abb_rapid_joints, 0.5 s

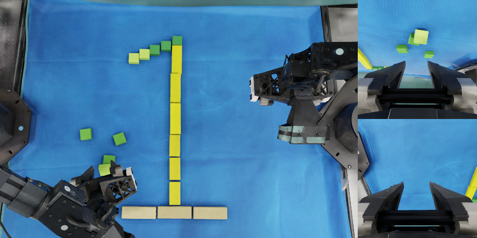R joints -8 -17 35 0 72 -98, 41 -220 164, 0 -1 -100, 0 100 -1, 47. L joints -34 18 17 22 83 31, -108 170 83, 55 14 -82, -28 96 -2, 41. Camera -158 8 801, 23 -2 -97, 0 -100 2
T_ROB_R: MoveAbsJ [-7.9,-17.0,35.1,-0.2,72.4,-97.9], vmax, fine, tool0;
T_ROB_R: g_MoveTo 47.3;
T_ROB_L: MoveAbsJ [-33.8,17.9,17.0,21.9,82.5,31.0], vmax, fine, tool0;
T_ROB_L: g_MoveTo 41.1;

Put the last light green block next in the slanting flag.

T_ROB_R: g_MoveTo 47.9;
T_ROB_L: MoveAbsJ [-40.0,21.4,15.9,23.6,81.7,32.7], vmax, fine, tool0;
T_ROB_L: g_MoveTo 40.9;
